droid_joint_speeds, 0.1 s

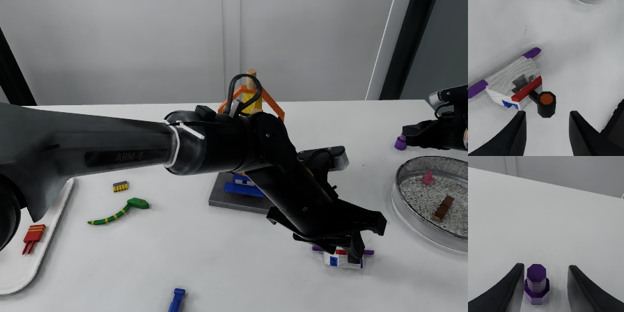R joints -24 134 -86 -81 -37 56, 568 -416 60, 84 25 -48, 29 -96 1, 32. L joints -50 124 -94 -41 42 9, 259 -171 82, -7 -60 -79, -52 -66 54, 34. Camera -2 -21 470, 76 1 -65, 0 -100 -1

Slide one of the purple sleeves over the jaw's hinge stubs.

[0.02, 0.07, -0.13, -0.03, 0.02, 0.06, 0.67, -0.03, 0.08, -0.02, -0.03, -0.06, 0.02, 0.66]
